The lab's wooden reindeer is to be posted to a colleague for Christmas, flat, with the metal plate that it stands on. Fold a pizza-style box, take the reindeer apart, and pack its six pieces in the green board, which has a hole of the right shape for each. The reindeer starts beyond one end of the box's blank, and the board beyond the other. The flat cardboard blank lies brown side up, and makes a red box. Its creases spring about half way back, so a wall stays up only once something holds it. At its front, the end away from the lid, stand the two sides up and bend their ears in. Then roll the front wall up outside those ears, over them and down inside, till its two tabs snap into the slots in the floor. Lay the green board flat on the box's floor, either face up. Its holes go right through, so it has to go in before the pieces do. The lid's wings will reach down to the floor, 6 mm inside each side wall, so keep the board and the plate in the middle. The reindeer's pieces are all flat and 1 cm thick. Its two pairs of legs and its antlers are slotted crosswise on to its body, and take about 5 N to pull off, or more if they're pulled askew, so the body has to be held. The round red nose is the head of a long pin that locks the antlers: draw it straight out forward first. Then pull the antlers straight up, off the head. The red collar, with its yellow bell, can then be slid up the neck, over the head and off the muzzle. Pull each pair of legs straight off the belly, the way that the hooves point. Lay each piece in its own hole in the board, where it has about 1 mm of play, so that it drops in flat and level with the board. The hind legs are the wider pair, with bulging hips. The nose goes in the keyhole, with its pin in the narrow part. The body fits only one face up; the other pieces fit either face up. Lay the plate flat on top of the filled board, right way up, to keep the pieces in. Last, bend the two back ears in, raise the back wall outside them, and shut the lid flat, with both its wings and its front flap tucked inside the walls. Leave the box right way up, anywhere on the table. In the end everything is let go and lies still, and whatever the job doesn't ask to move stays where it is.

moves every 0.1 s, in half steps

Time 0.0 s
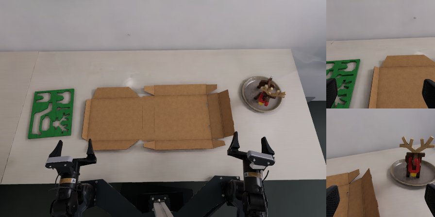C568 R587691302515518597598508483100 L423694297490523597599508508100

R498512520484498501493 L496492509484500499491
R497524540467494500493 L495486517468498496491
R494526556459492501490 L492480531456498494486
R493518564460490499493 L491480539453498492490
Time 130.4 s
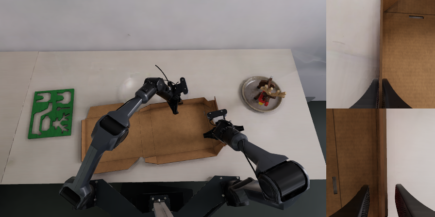C568 R574730316528593524594469512030 L528734354553585502514493401003

R492490497502498511539
R488484490502496521539
R485484481501496527531
R484488475499496526511
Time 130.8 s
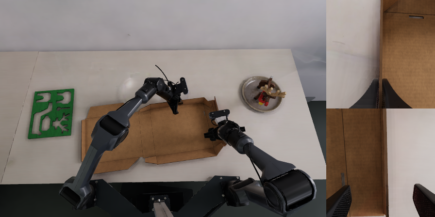C568 R572727315518595526597479512073 L528734354553585502514493401003

R485488461499496528528
R486486451501496529525
R491490435503496529513
R497494426503496527500
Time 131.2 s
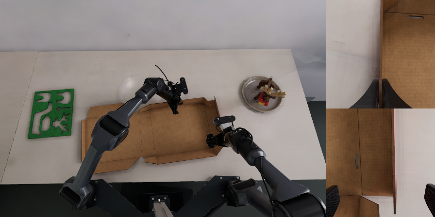C568 R571725306502596526599494512099 L528734354553585502515493401003

R503502425504496523500
R504506432503496519500
R505508438500498514500
R503506458499498508500
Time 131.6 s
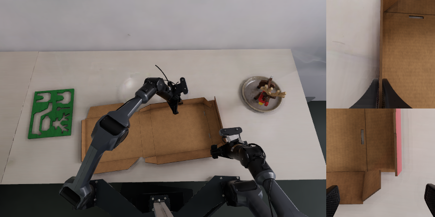C568 R572725296492596528599505512099 L528734354553585502515493401003

R502506464499498506500
R504506468499496506500
R504508466499496506500
R501508470499496504500
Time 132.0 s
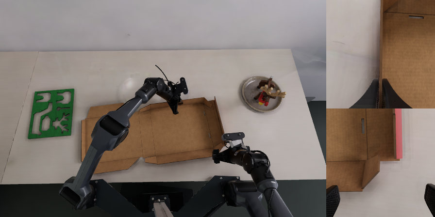C568 R572725292489595529599508512099 L528734354553585502515493401003

R501506472499498504500
R501506474
R500506476497498504500
R500506476497496506500
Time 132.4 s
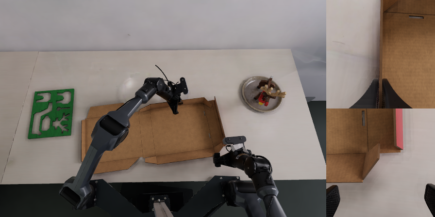C568 R573726289487595529599510512099 L528734354553585502515493401003

R499506482
R499504486
R497504491
R497504493
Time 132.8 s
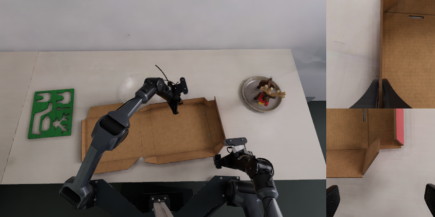C568 R573726287486595529599511513099 L528734354553585502515493401003

R497504493
R497504493
R497504493
R497504493
R497504493
R497504493
R497504493
R499504496
R499502496
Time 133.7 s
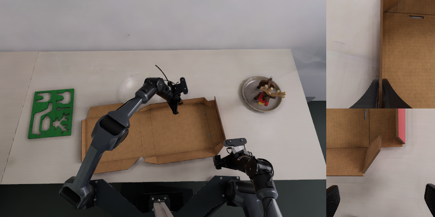C568 R573726287485595528598511514099 L528734354553585502515493401003

hold
hold
hold
hold
